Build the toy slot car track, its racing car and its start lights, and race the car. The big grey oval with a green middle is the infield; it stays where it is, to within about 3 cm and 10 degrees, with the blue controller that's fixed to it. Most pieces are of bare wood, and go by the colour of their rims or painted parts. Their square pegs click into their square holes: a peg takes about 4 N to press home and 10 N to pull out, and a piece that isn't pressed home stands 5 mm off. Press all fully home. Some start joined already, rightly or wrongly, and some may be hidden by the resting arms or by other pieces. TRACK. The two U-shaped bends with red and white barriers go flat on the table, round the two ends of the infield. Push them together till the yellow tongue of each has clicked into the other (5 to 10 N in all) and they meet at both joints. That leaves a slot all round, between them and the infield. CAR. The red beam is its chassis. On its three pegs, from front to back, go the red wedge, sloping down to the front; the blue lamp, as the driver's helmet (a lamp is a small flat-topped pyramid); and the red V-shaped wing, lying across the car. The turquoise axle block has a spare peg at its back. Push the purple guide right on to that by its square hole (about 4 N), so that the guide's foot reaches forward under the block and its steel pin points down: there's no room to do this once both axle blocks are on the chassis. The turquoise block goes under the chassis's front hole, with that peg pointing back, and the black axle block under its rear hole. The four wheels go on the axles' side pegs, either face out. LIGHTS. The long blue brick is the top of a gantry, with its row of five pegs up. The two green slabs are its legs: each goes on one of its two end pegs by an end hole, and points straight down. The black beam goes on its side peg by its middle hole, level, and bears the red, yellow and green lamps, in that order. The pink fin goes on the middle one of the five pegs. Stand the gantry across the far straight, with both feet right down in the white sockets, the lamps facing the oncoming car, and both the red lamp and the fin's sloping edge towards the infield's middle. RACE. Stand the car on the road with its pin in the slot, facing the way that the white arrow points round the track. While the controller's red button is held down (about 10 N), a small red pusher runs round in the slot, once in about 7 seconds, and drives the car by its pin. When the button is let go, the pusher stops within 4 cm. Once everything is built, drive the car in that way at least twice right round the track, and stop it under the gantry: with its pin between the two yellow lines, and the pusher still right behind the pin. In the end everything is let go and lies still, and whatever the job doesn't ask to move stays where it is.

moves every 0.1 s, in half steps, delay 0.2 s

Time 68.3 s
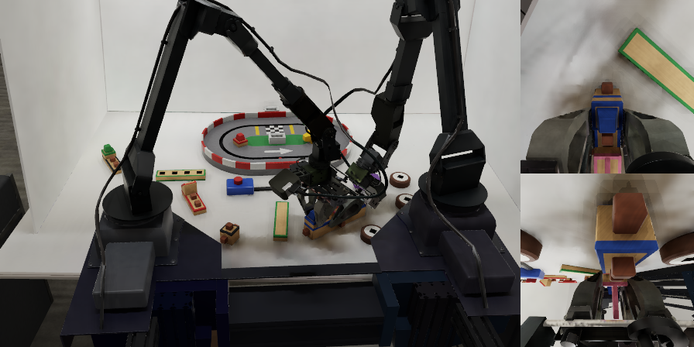C533 R535668467443571459558499419031 L529668464498600498557499418030

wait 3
R502502502 L502498500
R502504504502500498490
R504506502 L504496502
R506506502502500496490 L504496500500500498490
R506508504 L506494502
R506508504504500494490 L506494502
R506510506504502494490 L508492503
R508510505504502494490 L508492503
R510512505504500494490 L510490503502500496490
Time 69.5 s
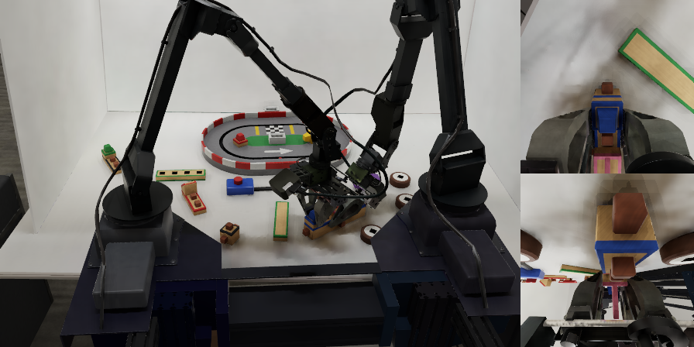C533 R535668467443572459558499419031 L529668464498600497557499418030

R510512507505500492490 L510490503
R510512507503500492490 L508486503
R508512507502502494490 L508480503
R508512507504500494490 L510474503
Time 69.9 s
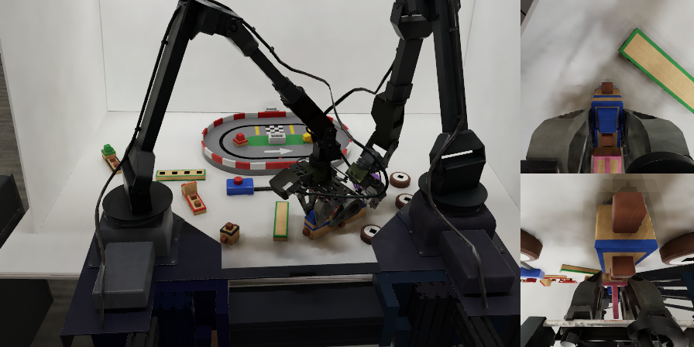C533 R535668467444572459558500419031 L529668464498600497557499418030

R507512509504502494490 L510470503
R508512507504500494490 L510472505
R510512507504500494490 L510472503502502494490
R510512507502500494490 L510482503
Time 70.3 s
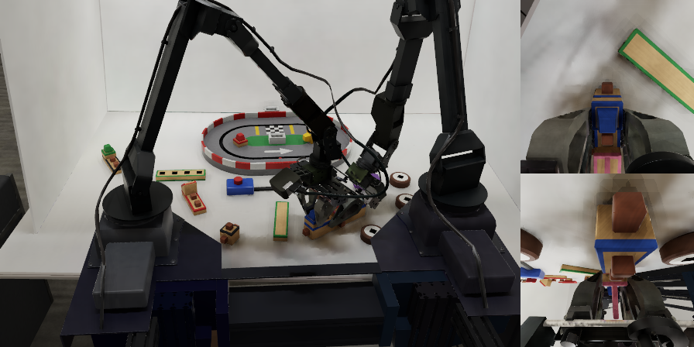C533 R535668467444572459558500419031 L529667464497600497557499418030

R510512507502500494490 L508486505
R510512505502500494490 L510486503
R508512505502500494490 L508486503
R508512507502500494490 L508488503
R510512505502500494490 L508490503
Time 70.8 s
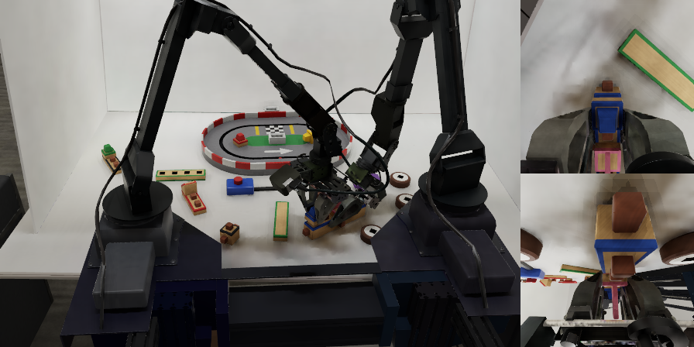C533 R535668467444572459558500419031 L530666464498600497557499418030

R510512505502500494490
R510512507502500494490
R510512507502500494490
R510512505502500494490
R510512505502500494490
R508512505502500494490
R504506502502500496490
R500500500500500500490
R502502502500500500525
R502502502500500498525
R502502502502500498521
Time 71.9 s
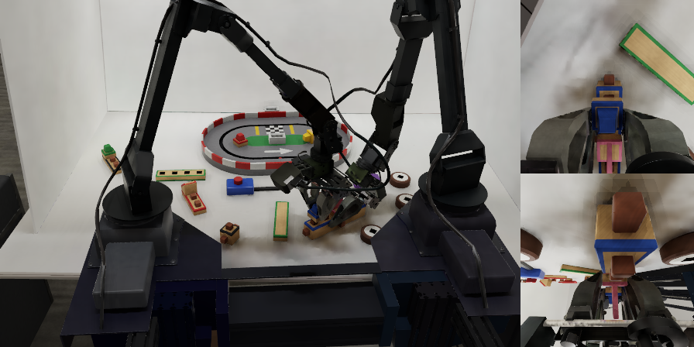C533 R535668467444572459558500419032 L531664464500600498557498418030

hold
hold
hold
hold
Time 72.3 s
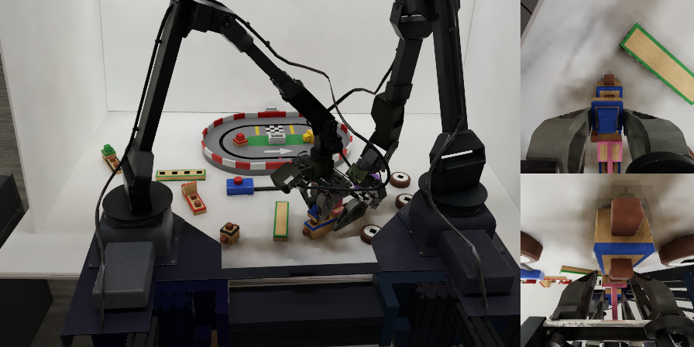C533 R536669467444573460558500419054 L531664464500600498557498418030

R509486509
R519474513
R530460524
R538452529
R542448531
R542448535
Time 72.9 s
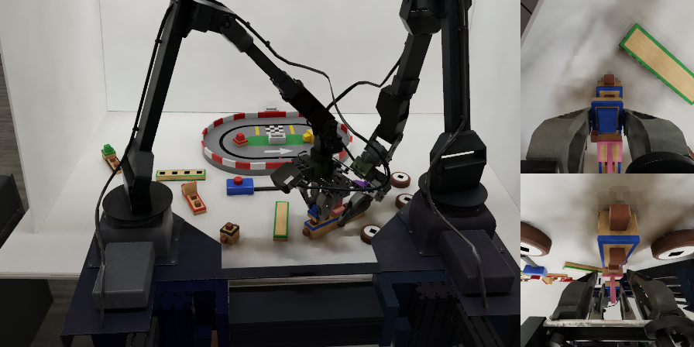C533 R540663470445573459559499419054 L531664464500600498557498418030

R542450535
R541448539
R523450536512486505500
R504452526519470509500
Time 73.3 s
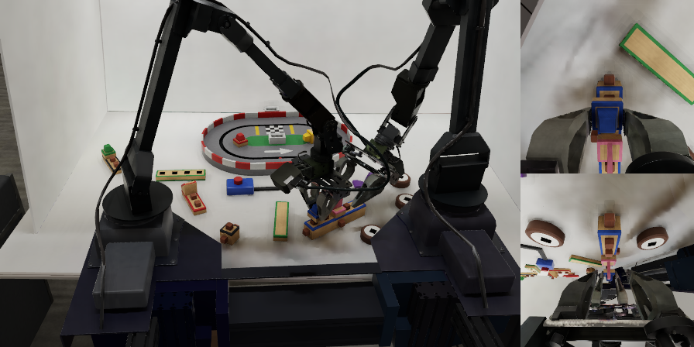C533 R547654473445572458559498419054 L531664464500600498557498418030

R491466515530452504500 L498482506500498500490
R487478507538442499500 L495464508500496500490
R493490508539448491500 L473452536500480498490
R503496514535458487500 L453446563502464496490
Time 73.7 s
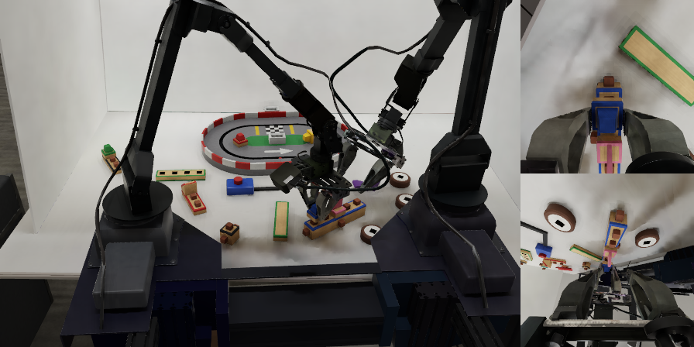C533 R548649475451575456573508432054 L530663464499600498557499418030

R507498521527472488500 L421454588500446498490
R504498522523482490500 L401464593500438500490
R503498520514492495500 L389474586500436500490
R499496518510498499500 L382480580500434500490
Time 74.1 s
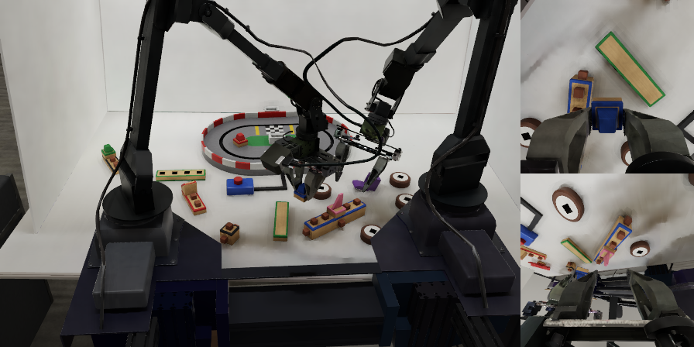C533 R549649474467585460588512455054 L521656474500600498573499431030

R497496516 L375484567498432500490
R497496516 L371488559498430498490
R495496514 L366494544498428498490
R497498512 L363498534500426500490
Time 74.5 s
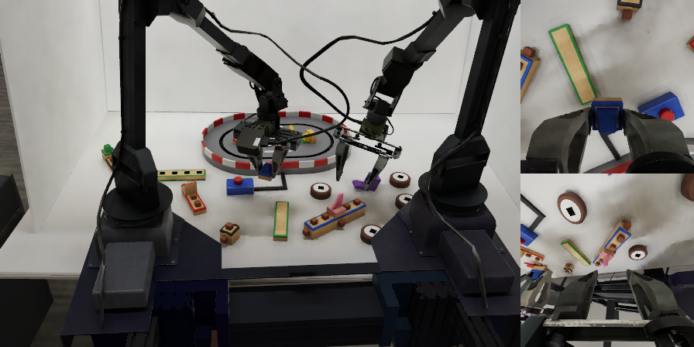C533 R549649475470588462590513458054 L500652488501600497594498465030

R495496512 L366502520500426500490
R497498508 L367508510500428500490
R497498508 L382516499498436500490
L398524493498442500490
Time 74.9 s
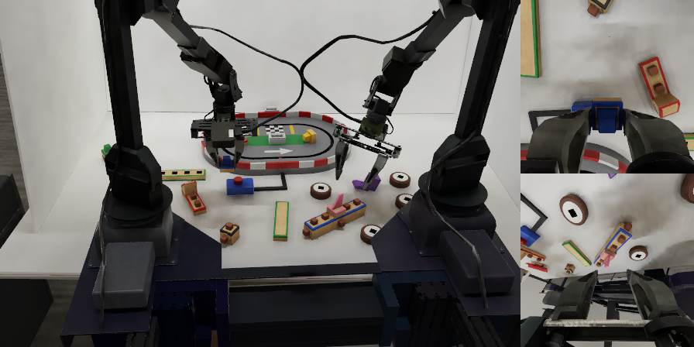C533 R549648476470588463589513457054 L476652494502600498600498508030

L430534491498458500490
L455540491500472498490
L477542492500486498490
L488540493498492500490
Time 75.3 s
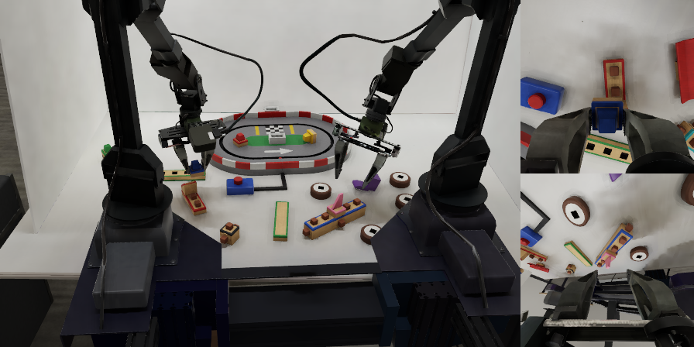C533 R549648476469588464589513457054 L459657493503600499592498539031

L494526494
L496514496
L494508494
L494506494
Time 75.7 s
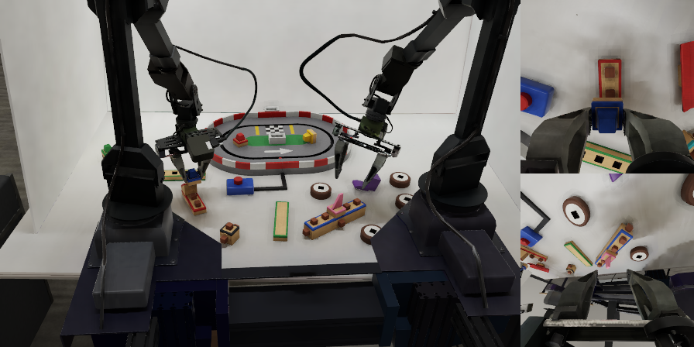C533 R549648476469588464589513457054 L458661493503600499591497541031

L494506494
L496506496
L496504498
L496502498
L498502498
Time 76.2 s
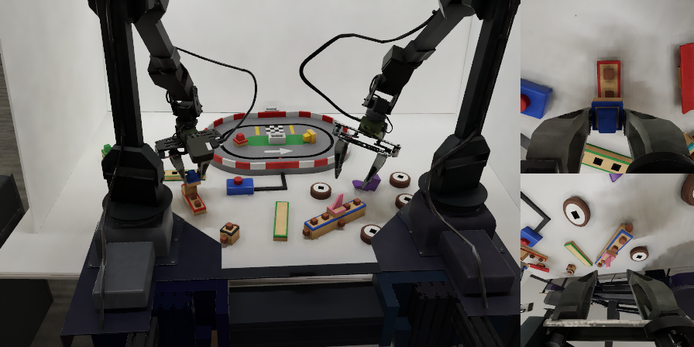C533 R549648476469588464589513457054 L458662493503600498591498541031

hold
hold
hold
L502502496498498500490
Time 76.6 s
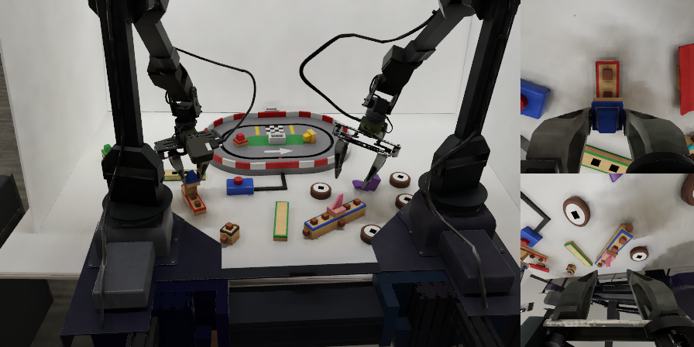C533 R549648476469588464589513457054 L458662493503600498591498542031

L505506492496498500490
L505510492
L502510494
L502524498
L502538500
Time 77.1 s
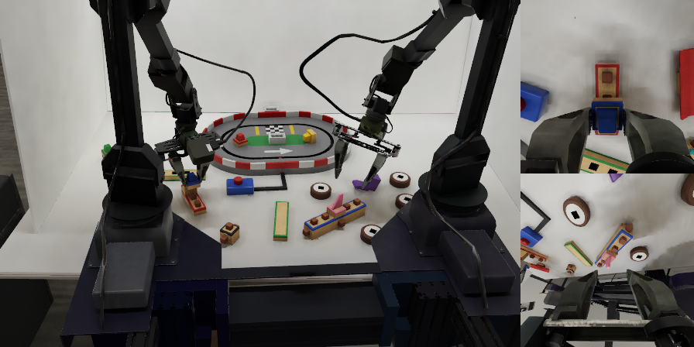C533 R549648476469588464589513457054 L458663492503600496590499544031

L504528502
L502512500
hold
hold
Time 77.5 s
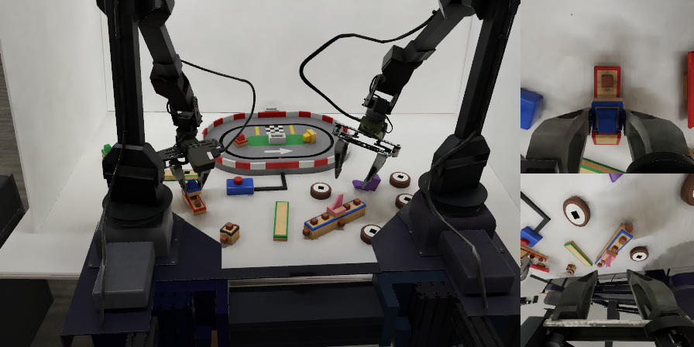C533 R549648476469588464589513457054 L458668492503600496590499544031

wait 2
L504502500
L502506500
L502506502
L502508500
L502506502
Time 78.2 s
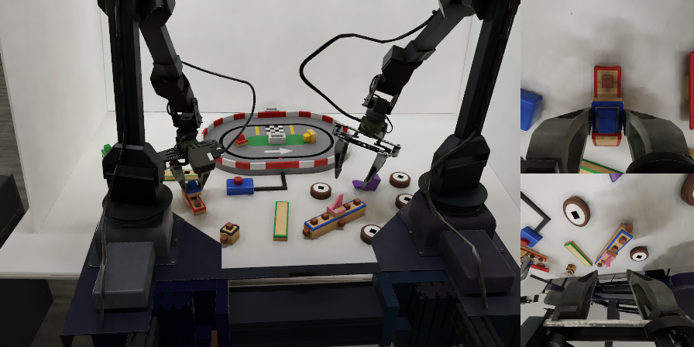C533 R549648476469588464589513457054 L458669492503600496590499544031

L502508502
L502504502
hold
L502502502
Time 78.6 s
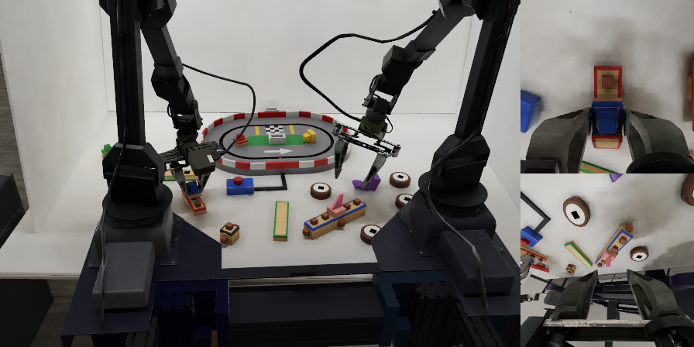C533 R549648476469588464589513457054 L458670492503600496590499544031

L502504500
L502502502
hold
hold
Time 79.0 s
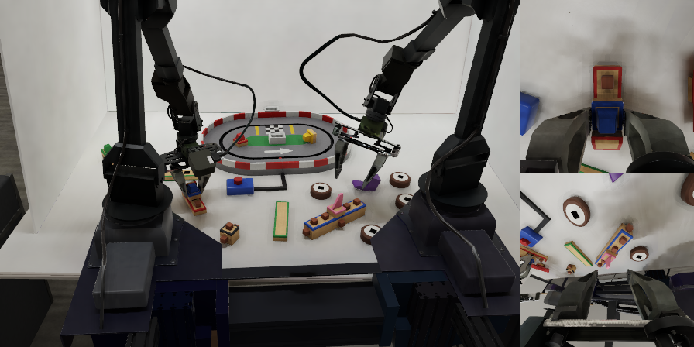C533 R549648476469588464589513457054 L458670492503600496590499544031

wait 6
L500502500
L500504500498498500490
L500508500
L500508500
L498508502
L498510500
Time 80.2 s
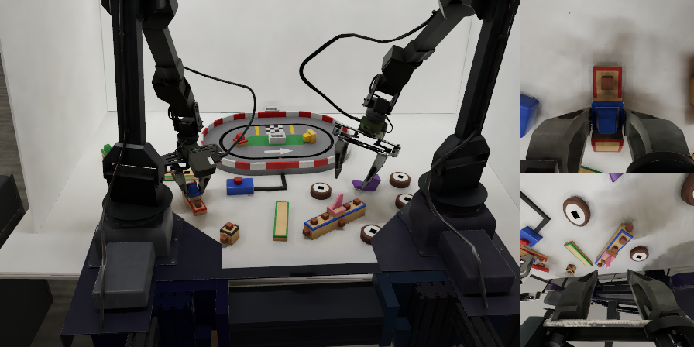C533 R549648476469588464589513457054 L458671492503600495590499544031

L498510496
L497508492498500500490
L496508494
L498506496
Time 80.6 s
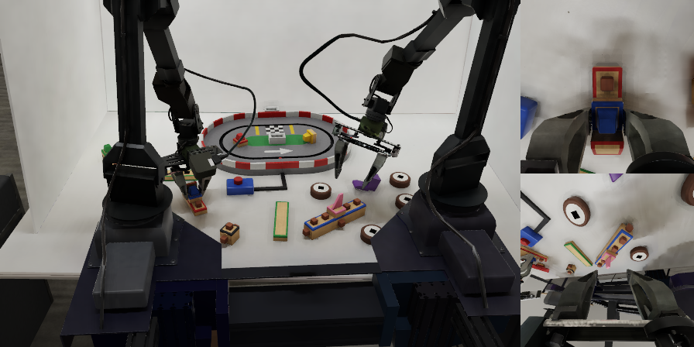C533 R549648476469588464589513457054 L458672492503600495590499544031

L498506496
L496506496
L496506494
L496506494
L498506498
L498506498
L498506496
L496506496
L498504498
L500500498500500500490
L500500498500500500519
L500502498500500500519
L500502498500500500516
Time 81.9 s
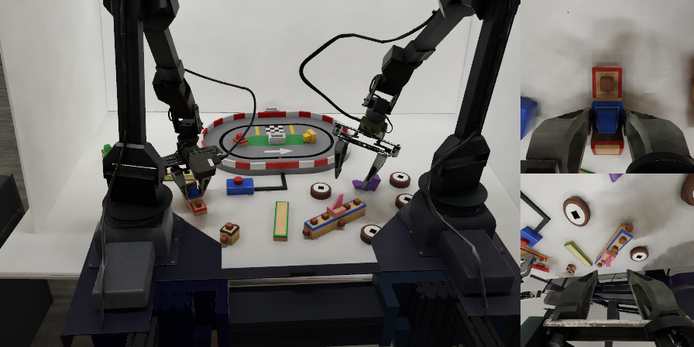C533 R549648476469588464589513457054 L458672492504600495590499544032

hold
hold
hold
hold
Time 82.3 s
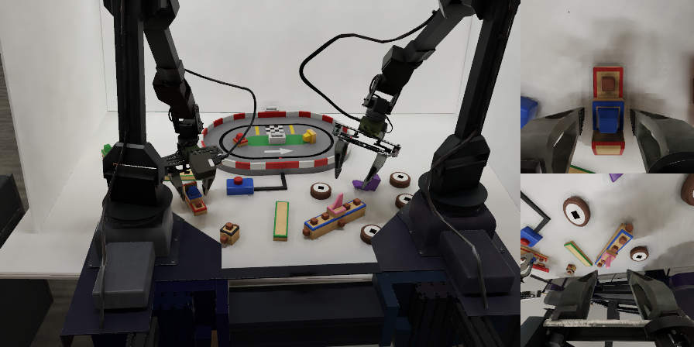C533 R549648476469588464589513457054 L458672492504600495590499544048

R498492496498500494500 L498482498
R496484494497502490500 L498462500
R493482487497504480500 L498440506
R489486483496506470500 L497430508
R485492481501510458500 L479436545508496501505
R482496479506512450500 L462446581514494501505
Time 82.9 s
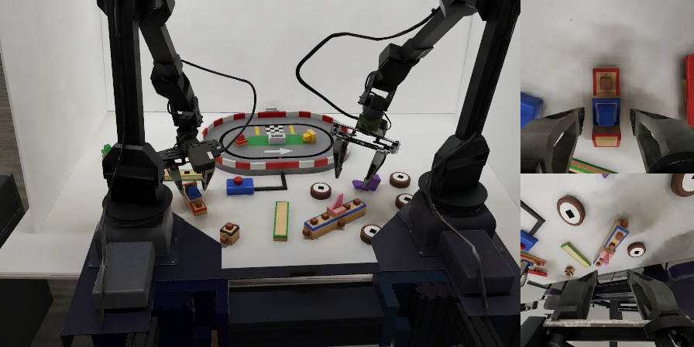C533 R548646474479590462588501453054 L458665491504600494590499543048

R475502480514512451500 L434464607516492501500
R473506482520512451500 L415476618518492503500
R469512484527514458500 L397488615518490505500
R463516485533516460500 L388494608520490505500
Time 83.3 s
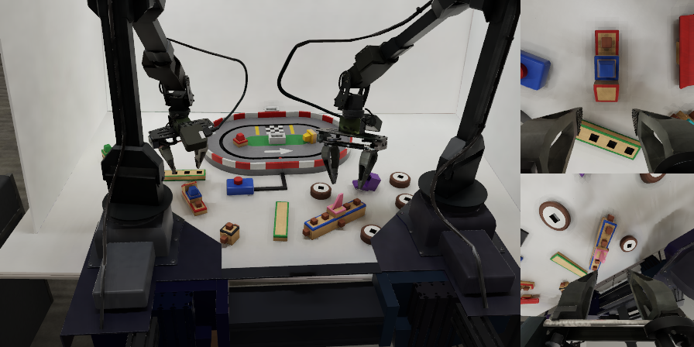C533 R545646470501594467580479444054 L451659503503600500589497545053

R455522485538514469500 L378498599520490507500
R447524484544514477500 L373500593517490509500
R443528482545514487500 L368504581515490511500
R443534478543512493500 L365506570515490511500
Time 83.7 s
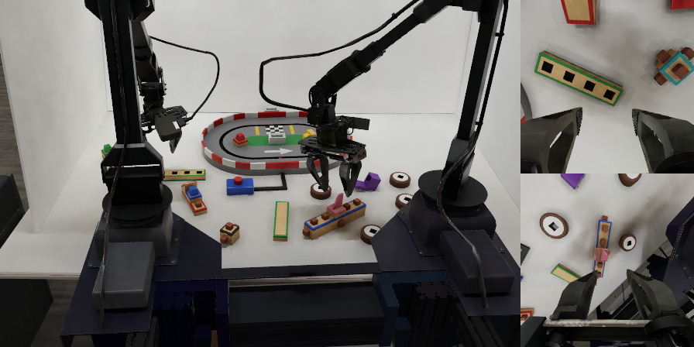C533 R538650466523597488565476428054 L430659522499599511587496549053

R449544478536510501500 L369508559515492511500
R457550479530508504500 L378510551513492511500
R473550490520504503500 L401518539511494509500
R486550495512500503500 L421522532510496507500
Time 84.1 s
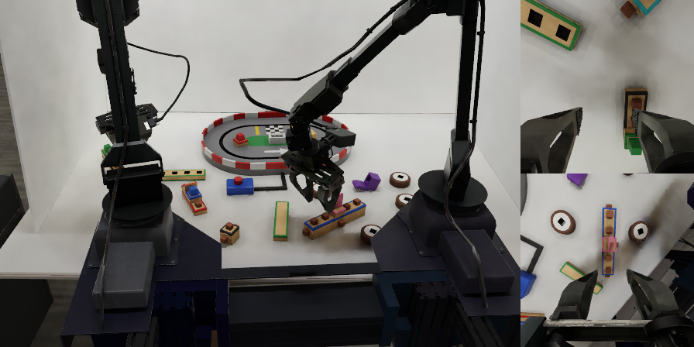C533 R530656463525597507558491419054 L411662530493598516585497552053

R496540504 L450520526508496505500
R504530504 L470518522506496504500
R508518501 L483506519
R510510499 L485494515
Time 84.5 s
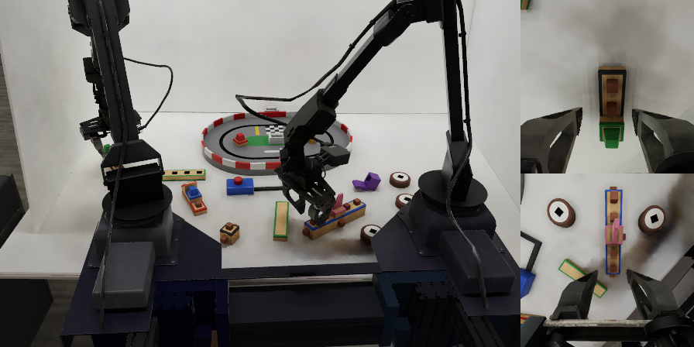C533 R527664462522597513557498418054 L400668534490598518585499553053

R510504499 L489488513
R512504499 L489486511
R510502499 L491486513
R512504499 L489486513
R508502499 L491488509
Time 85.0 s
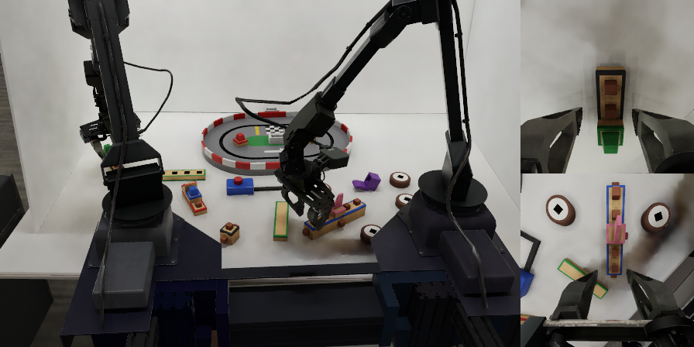C533 R526665462522597513557499418054 L399669535489598519584499553053

R504502500 L494490506
L494492504
L496492504
L498494502
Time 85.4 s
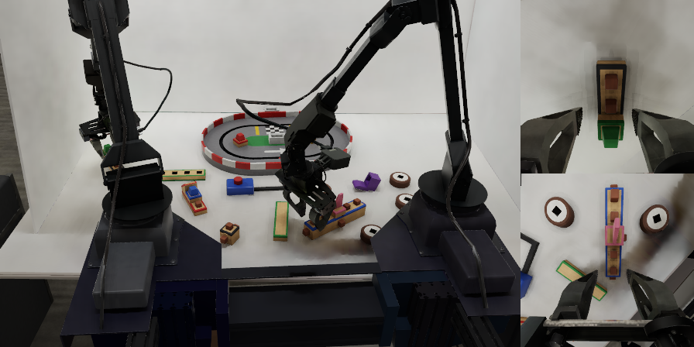C533 R527665462522597514557498418054 L399669536489597520584499554053

L498494500
L498496500
hold
hold
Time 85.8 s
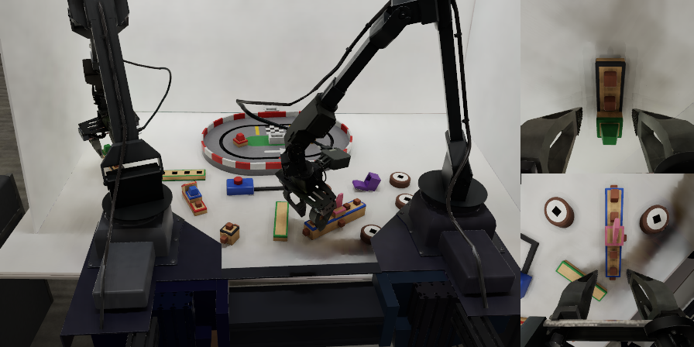C533 R527665462522596514557498418054 L398668536488597520584499554053

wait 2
R506510502 L498512502
R512520505498500498500 L492524503
R512528505 L491534507
R512532507 L491542507
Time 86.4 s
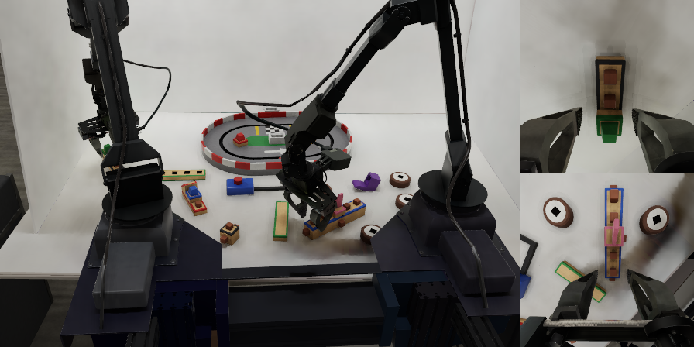C533 R528667462523596513557498418054 L398668537488597521584499554053

R508526507 L494536506
R506520506 L496532504
R502512504 L498522502
R502506504 L498516500
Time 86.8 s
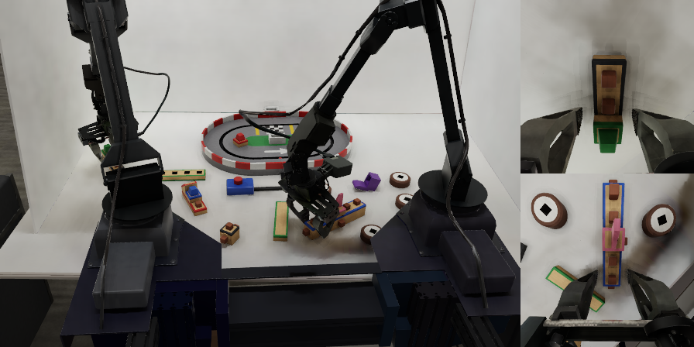C533 R530671463524596513558497418054 L397672538488597521584498555053

L500512500
L500510500
L500510500
L500512498
R502500502500502500460 L500508498498502500460
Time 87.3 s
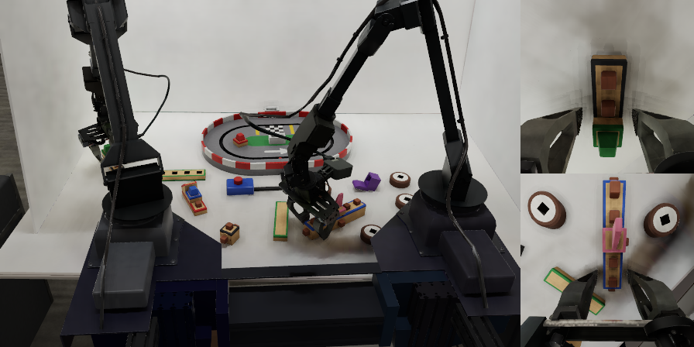C533 R530672463523596513557497418054 L396674538488597521584498555053

R500500500500500500460 L500504500500502500460
R502500500500500500460 L500502502500502500461
R500500500500500500469 L500502500500500500470
R498500500500500500469 L500502500500500500470
